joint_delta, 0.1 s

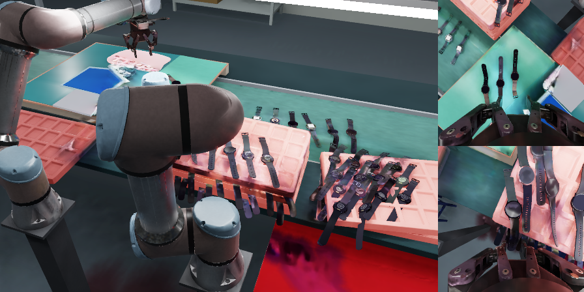R joints 117 -106 136 -121 -90 184, 232 -40 134, 0 0 -100, 40 -92 0, 40. L joints 79 -57 59 -92 -90 -52, 736 298 258, 0 0 -100, -67 75 0, 60. Camera -601 -525 940, 75 27 -61, 34 -94 0

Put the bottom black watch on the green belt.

R500523520459500501500 L500500500500500500501
